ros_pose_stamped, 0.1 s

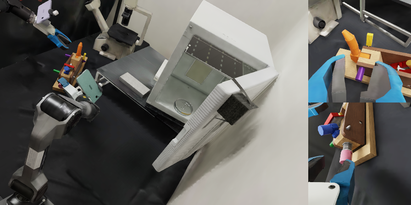R 410 24 96, 45 79 -43, 28 -58 -77, 41. L 610 213 141, 62 -61 -50, -71 -71 -1, 45. Camera -174 -509 867, 74 13 -66, 47 -80 37
right_pose: {position: {x: 0.4097, y: 0.0240, z: 0.0961}, orientation: {x: -0.845, y: -0.018, z: -0.274, w: 0.460}}
right_gripper: {position: 0.0412}
left_pose: {position: {x: 0.6097, y: 0.2129, z: 0.1407}, orientation: {x: 0.800, y: -0.335, z: 0.462, w: 0.185}}
left_gripper: {position: 0.0453}

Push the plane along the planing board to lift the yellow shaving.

right_pose: {position: {x: 0.4096, y: 0.0239, z: 0.0962}, orientation: {x: -0.845, y: -0.018, z: -0.273, w: 0.460}}
right_gripper: {position: 0.0421}
left_pose: {position: {x: 0.6131, y: 0.2170, z: 0.1389}, orientation: {x: 0.801, y: -0.332, z: 0.465, w: 0.179}}
left_gripper: {position: 0.0457}
